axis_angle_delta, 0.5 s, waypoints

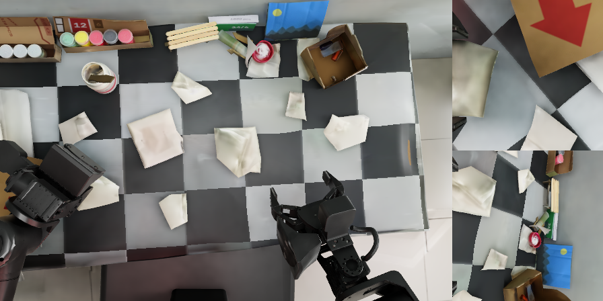R 243 -214 143, 78 17 -61, 19 -98 -3, 105. L 262 242 36, 0 0 -100, 72 -70 -1, 85. Camera 301 -29 872, 1 -7 -100, -10 -99 7

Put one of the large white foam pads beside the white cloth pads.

left position: 4.4 -6.5 -0.3; rotation: -0.01 -0.03 -1.00 10.7; gripper: 7.4
